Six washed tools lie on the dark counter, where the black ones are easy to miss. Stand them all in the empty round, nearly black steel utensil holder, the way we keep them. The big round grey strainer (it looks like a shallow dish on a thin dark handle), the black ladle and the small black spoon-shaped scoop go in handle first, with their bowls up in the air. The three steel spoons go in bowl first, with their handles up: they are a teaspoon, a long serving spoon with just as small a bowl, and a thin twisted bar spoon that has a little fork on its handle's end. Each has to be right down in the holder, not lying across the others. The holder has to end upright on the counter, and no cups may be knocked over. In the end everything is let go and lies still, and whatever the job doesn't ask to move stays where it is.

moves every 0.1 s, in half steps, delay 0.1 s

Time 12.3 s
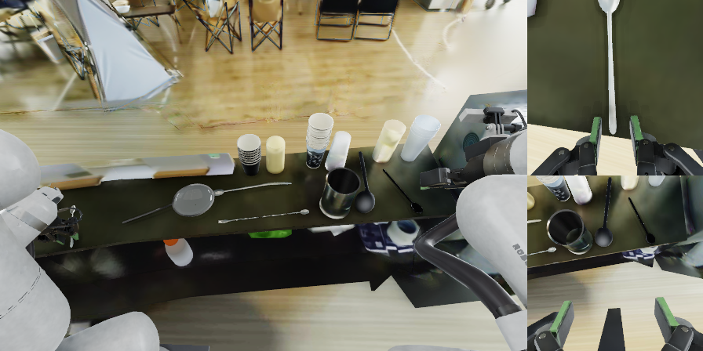C552 R596619332502589545600500494091e574573184 L334711347497600506593501537037e399563293

L493516507
L493514507
L495514508
L495512508
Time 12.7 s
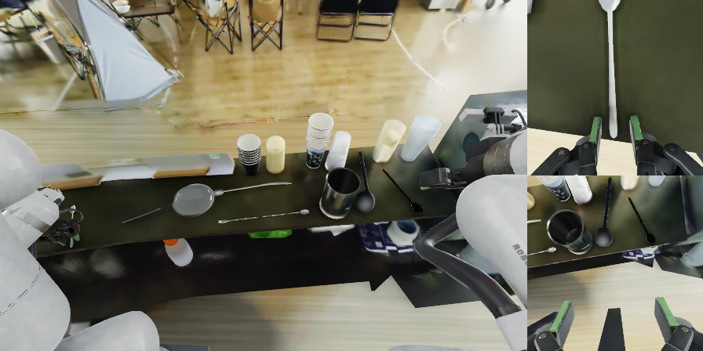C552 R596619332502589545600500494091e574573184 L334713347497600506593500537037e398564294

L495512508
L495508508
L495506508
L495506508
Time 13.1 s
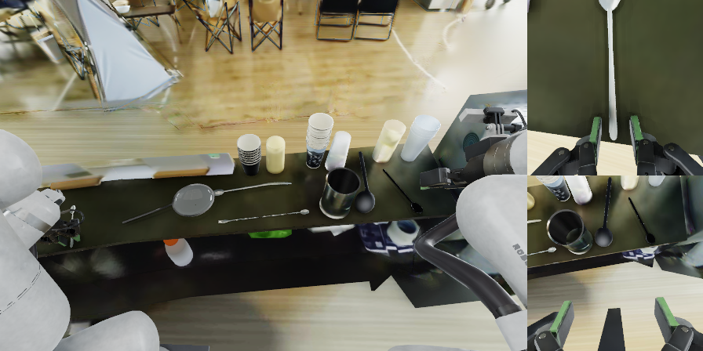C552 R596619332502589545600500494091e574573184 L334714347497600506593500537037e398565295

L495506508
L495506508
L495506508
L495504508
L497504506
L498502502
hold
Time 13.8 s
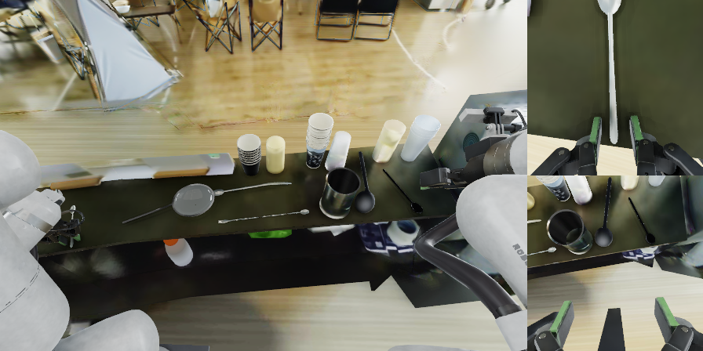C552 R596619332502589545600500494091e574573184 L334715347497600508593500537037e397565295

hold
hold
L500500502502500502464
L500500502500500502464
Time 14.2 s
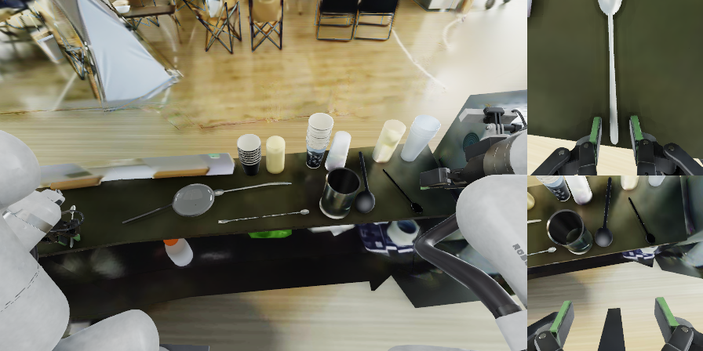C552 R596619332502589545600500494091e574573184 L333714348496600509593500537034e397565295

L502502500500500500467
L502502500500500500477
L502502500500500500487
L502502500500500500493
